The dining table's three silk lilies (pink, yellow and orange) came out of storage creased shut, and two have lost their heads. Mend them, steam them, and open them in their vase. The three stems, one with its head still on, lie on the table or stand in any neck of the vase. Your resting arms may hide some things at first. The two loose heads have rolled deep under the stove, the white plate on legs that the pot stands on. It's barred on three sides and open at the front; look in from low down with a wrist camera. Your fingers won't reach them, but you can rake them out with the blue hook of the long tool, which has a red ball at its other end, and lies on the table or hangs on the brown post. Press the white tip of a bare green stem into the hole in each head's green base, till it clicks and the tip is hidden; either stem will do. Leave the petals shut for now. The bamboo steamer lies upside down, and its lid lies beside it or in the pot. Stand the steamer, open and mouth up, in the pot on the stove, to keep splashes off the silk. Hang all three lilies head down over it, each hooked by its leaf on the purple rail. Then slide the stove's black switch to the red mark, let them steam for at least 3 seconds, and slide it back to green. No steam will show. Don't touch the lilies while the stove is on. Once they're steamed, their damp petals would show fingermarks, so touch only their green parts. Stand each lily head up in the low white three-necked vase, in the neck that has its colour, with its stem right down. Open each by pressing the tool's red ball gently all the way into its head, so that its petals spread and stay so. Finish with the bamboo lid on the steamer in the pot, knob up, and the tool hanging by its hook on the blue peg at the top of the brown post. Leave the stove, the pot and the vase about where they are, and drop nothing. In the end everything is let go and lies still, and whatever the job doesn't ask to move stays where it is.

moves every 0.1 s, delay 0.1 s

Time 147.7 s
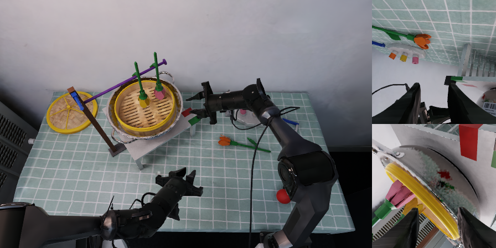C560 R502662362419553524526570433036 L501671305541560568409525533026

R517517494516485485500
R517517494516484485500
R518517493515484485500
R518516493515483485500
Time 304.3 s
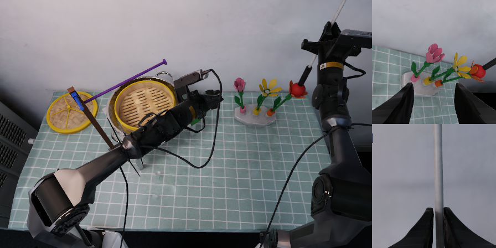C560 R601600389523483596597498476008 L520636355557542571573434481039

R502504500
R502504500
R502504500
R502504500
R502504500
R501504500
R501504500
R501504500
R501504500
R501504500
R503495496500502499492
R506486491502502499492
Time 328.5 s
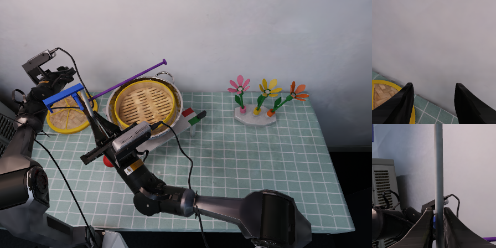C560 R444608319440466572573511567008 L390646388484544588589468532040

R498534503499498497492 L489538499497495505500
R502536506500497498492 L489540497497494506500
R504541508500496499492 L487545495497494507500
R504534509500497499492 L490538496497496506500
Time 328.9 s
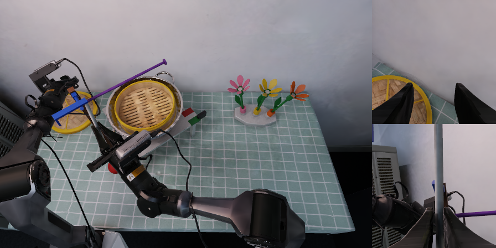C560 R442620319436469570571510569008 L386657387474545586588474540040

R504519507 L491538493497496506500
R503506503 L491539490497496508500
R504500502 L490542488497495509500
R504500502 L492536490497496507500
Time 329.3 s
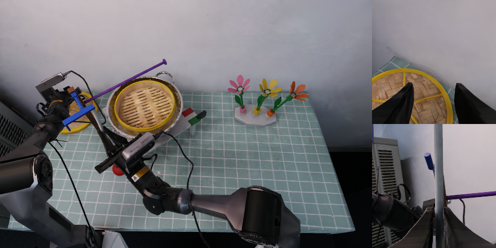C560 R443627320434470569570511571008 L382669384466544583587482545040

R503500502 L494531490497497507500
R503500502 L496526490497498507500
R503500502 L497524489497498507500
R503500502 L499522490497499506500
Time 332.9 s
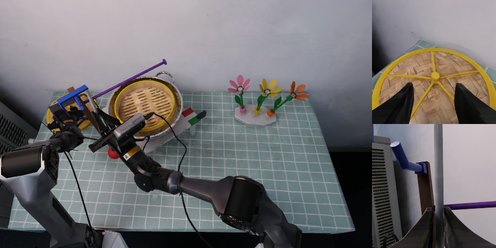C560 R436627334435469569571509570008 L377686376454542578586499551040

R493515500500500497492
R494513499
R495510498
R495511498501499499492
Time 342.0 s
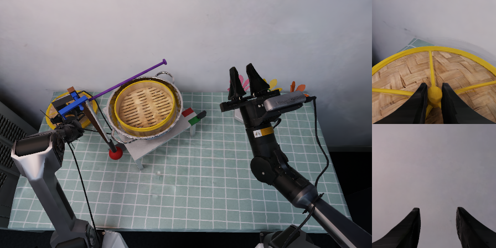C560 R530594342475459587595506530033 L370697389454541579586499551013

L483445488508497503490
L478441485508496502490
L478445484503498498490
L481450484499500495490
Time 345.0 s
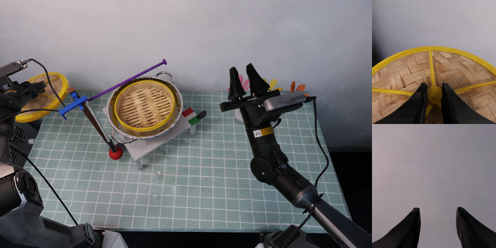C560 R530594342475459587595506530033 L367644372471556578590488542013

L523452484497506504490
L526452489499506505490
L529452492500507506490
L532453494501507506490
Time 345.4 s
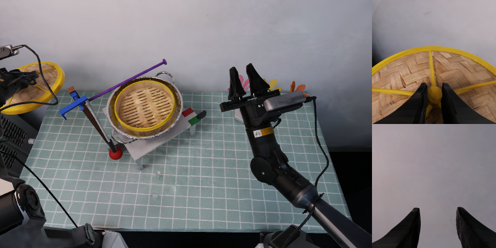C560 R530594342475459587595506530033 L374625368473553580593495535013

L533454494502507506490
L532454491503507506490
L531454489503506507490
L532455486503506506490
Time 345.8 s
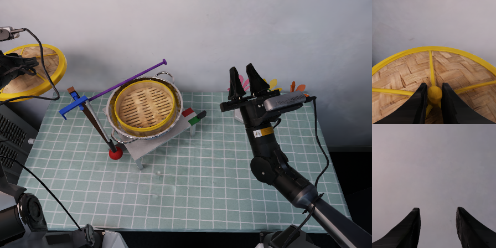C560 R530594342475459587595506530033 L384607366476546585596501527013

L534457485503505506490
L537461484503506505490
L540464484503507504490
L540474487502507503490
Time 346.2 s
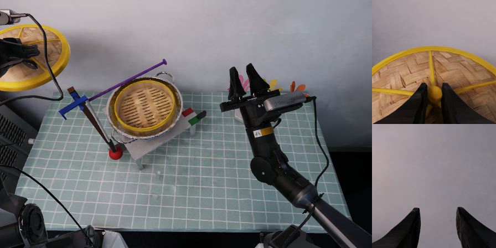C560 R530594342475459587595506530033 L399588361480537591598508518013

L539482490501507502490
L533490493500506501490
L534497497499507500490
L538501499499509499490
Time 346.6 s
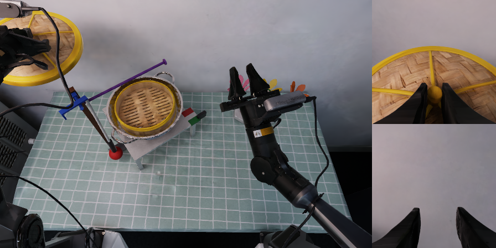C560 R530594342475459587595506530033 L410581358486533594599510511013

L537503500498509499490
L538507501498509498490
L539511502497509498490
L538513502497509498490
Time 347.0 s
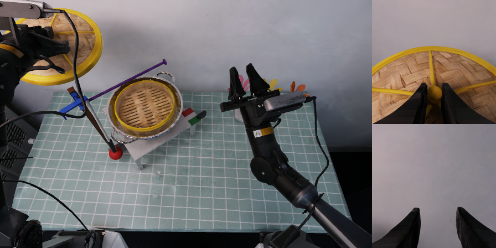C560 R530594342475459587595506530033 L424580357498532595600509499013

L539517503496509498490
L540519504496509499490
L539519504496509499490
L539519503496509499490
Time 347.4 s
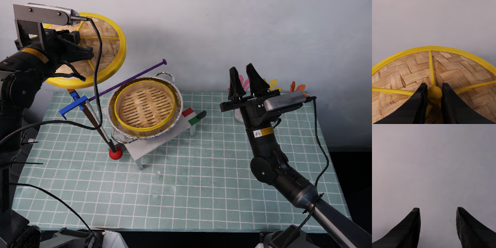C560 R530594342475459587595506530033 L438583357509534594599508487013

L540520501496509499490
L538520501496509499490
L539521499495509499490
L540521497495509500490
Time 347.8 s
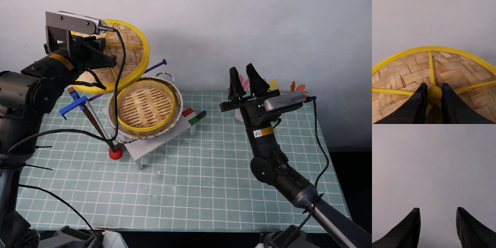C560 R530594342475459587595506530033 L451586355521535591597506476013

L539522497495509500490
L539523496496509500490
L539524495495509500490
L538523494495509500490
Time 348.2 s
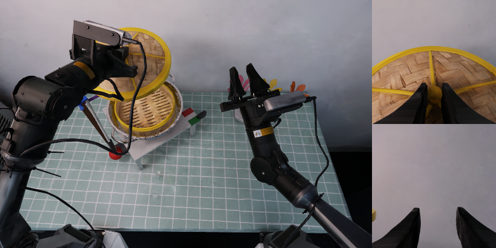C560 R530594342475459587595506530033 L464590352531537587593504465013

L538524492495508501490
L538527491495508501490
L536529491494507501490
L533533491493505502490
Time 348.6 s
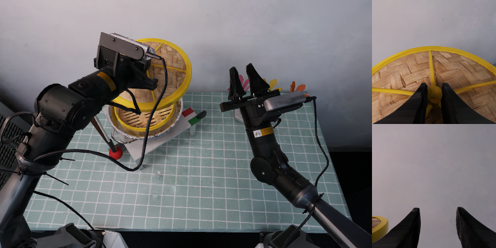C560 R530594342475459587595506530033 L477594347541539582589502455013

L531537491492503502490
L528538492492502502490
L523545494492499503490
L518550496491496504490
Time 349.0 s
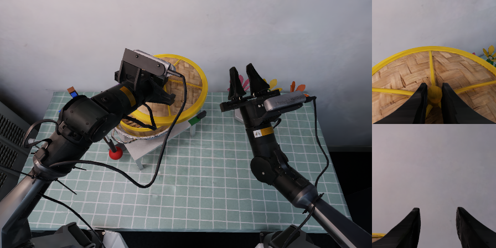C560 R530594342475459587595506530033 L486602342545544578587500450013

L513549497491494504490
L505551500492490504490
L499553503493487504490
L496549504494487505490
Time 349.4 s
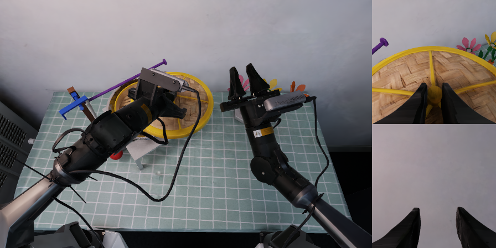C560 R530594342475459587595506530033 L490614340539550577590498456013

L489547507497485505490
L483546508498483504490
L483540508499485504490
L482535509501485504490
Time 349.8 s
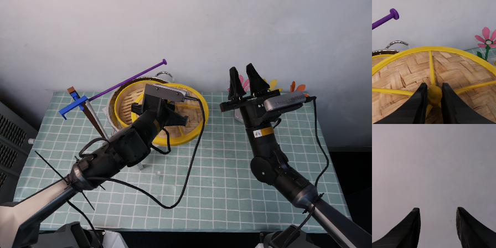C560 R530594342475459587595506530033 L487626341527552581595498470013

L482531508502486504490
L481530508502486504490
L482526507501488504490
L484524506502490504490
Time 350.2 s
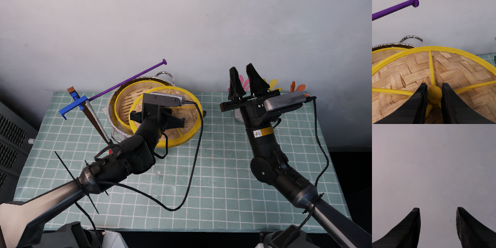C560 R530594342475459587595506530033 L483633343517549586598498482013

L485521505503491503490
L486520504503492503490
L487518504503492503490
L487517504503492504490
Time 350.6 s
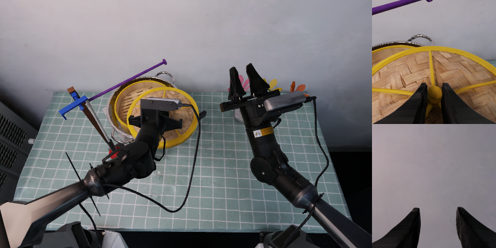C560 R530594342475459587595506530033 L481636344512545589599497488013

L487517504503492504490
L487517504503493504490
L488515503501494504490
L489512503500495505490
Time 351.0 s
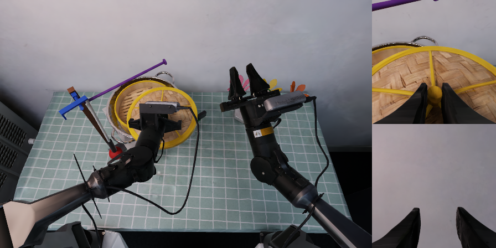C560 R530594342475459587595506530033 L480638344510541591600495492013

L491511503500495505490
L491511502500496506490
L491511502499496506490
L491511502499496506490
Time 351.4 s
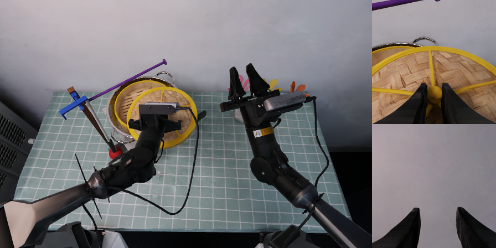C560 R530594342475459587595506530033 L479639344509541591600495493013

L492509502499496505490
L494506501500498503490
L497502501
hold
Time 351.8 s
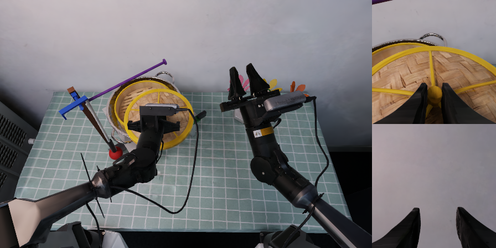C560 R530594342475459587595506530033 L477641344504542591600499496013

hold
hold
L492501512500496499490
L484503524500493499490
L478504532500492499490
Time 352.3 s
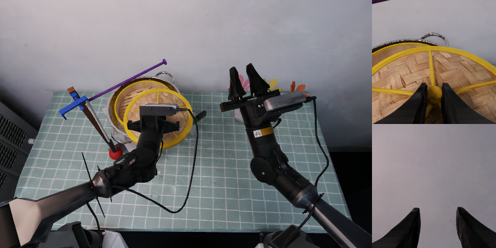C560 R530594342475459587595506530033 L476642346502542591600500498013

L478503535500492499490
L480502536501493498490
L481501536501493498490
L482501535501493498490
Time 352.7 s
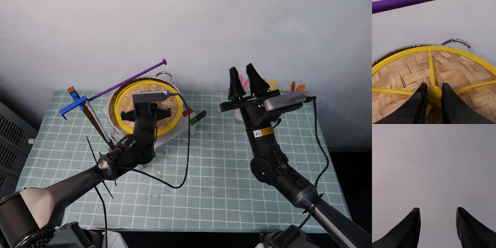C560 R530594342475459587595506530033 L467645357491542590600501509013

L484500531501494498490
L489500524501496499490
L495498515
L500496507
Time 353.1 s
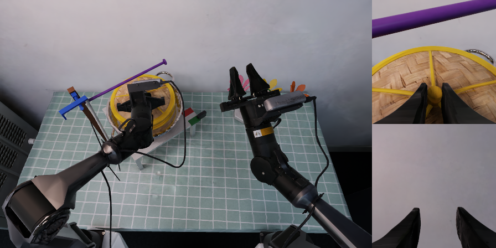C560 R530594342475459587595506530033 L461647367484542589599501517013

L503502504
L504507503
L504510502
L502513501
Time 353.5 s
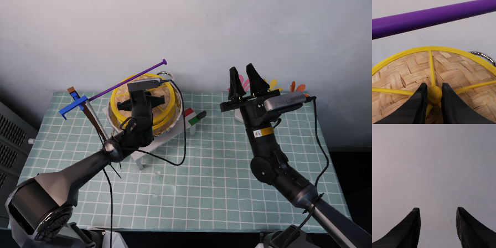C560 R530594342475459587595506530033 L461648368484541590598500517013

L502512501
L502510501
L502507501
L502507500
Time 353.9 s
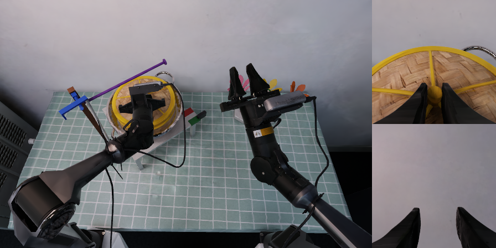C560 R530594342475459587595506530033 L461651368484541590599500517013

L501508500
L501511500
L501510500
L501509500
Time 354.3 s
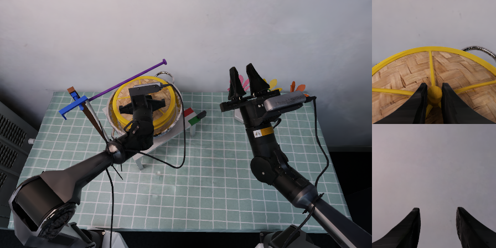C560 R530594342475459587595506530033 L461652368485540590599499517013

L501509500
L502509500
L501509500
L501508500
L501508500
L501507500
L501507500
L500506499
L500506499
L500506500
L500505499
L500505499
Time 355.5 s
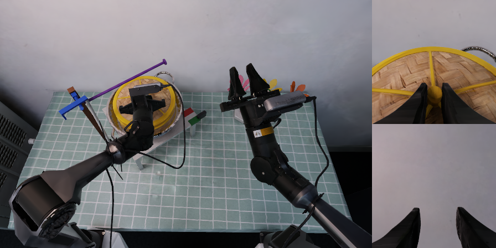C560 R530594342475459587595506530033 L461652368485540590599499517013

L500505499
L500505499
L500505499
L500505499
L500505499
L500505499
L500505499
L500505499499500500523
L500505499499500500523
L500503499499500499517
L497501498
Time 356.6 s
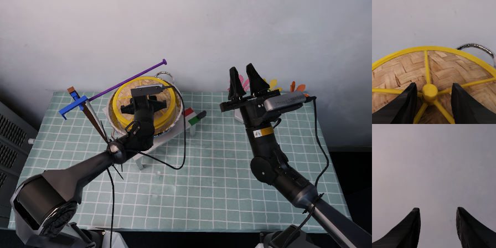C560 R530594342475459587595506530033 L463653369487540591599500514034

L496501498
L496501499
L496500499
L500490486501501498500
L503479473503503496500
L511471461503503496500
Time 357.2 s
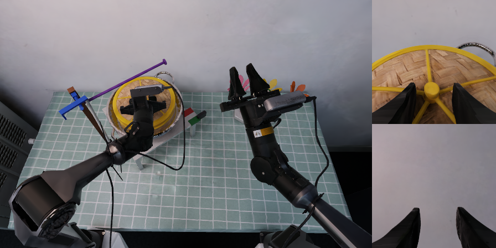C560 R530594342475459587595506530033 L461653366487541590599500514035

L521461456504503497500
L524457464504501499500
L520458474505500500500
L515462482505499500500
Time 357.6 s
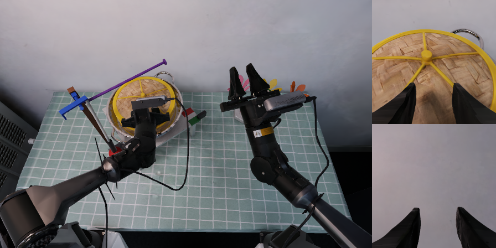C560 R530594342475459587595506530033 L467650354488544589599499514035

L513463487505499499500
L511464490505499499500
L510467492505500499500
L509469493505500499500
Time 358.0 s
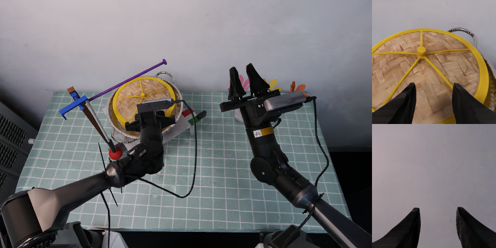C560 R530594342475459587595506530033 L470647349485545588599500516035

L509471494505500498500
L509472495505500498500
L509473495505500499500
L508474496505501499500
